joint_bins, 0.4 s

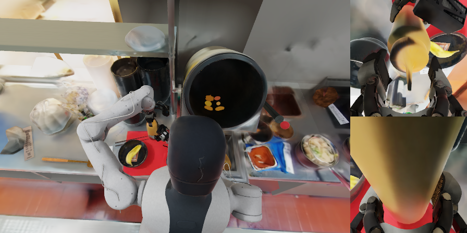R joints -56 -99 52 -54 -88 -29 -7, 472 226 222, 40 91 -7, 92 -40 0, 79. L joints -24 -48 14 -86 -7 -43 -83, 462 221 370, 1 0 -100, -100 -10 0, 61. Camera -116 37 1331, 54 3 -84, 7 -100 1

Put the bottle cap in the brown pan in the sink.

128 128 128 128 128 128 128 132 112 124 155 127 130 127 151 153
